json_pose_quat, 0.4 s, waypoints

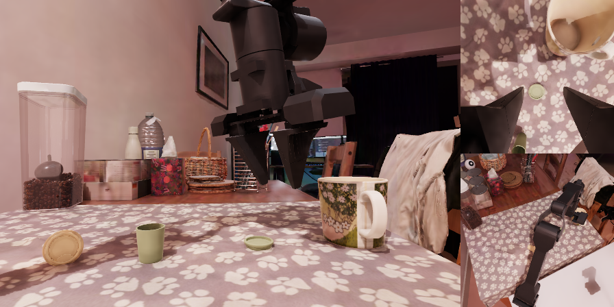R 272 -380 86, 11 -15 -98, -83 -55 -1, 52. Camera -42 -322 109, 100 0 2, 0 -100 -2
{"arm": {"position": [0.272, -0.380, 0.086], "rotation": [0.041, 0.877, -0.470, 0.084], "gripper": 0.052}}

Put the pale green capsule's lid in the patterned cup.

{"arm": {"position": [0.263, -0.353, 0.046], "rotation": [0.029, 0.878, -0.474, 0.059], "gripper": 0.054}}
